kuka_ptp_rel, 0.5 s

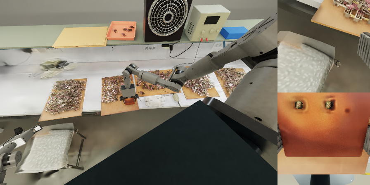R joints -61 94 78 -62 19 84 46, 506 -215 25, 0 -1 -100, -35 -93 0, 78. L joints 74 105 -95 -79 10 44 -17, 602 435 108, 73 0 -68, 0 -100 0, 81. Torso joints 257. Base. Head -31 54. Camera 53 -32 833, 50 -30 -81, -51 -86 0

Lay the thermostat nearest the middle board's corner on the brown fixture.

R: PTP_REL {A1 0.06, A2 -1.12, A3 -0.04, A4 -5.56, A5 1.00, A6 5.24, A7 1.29}
R: GRIP(80.1)
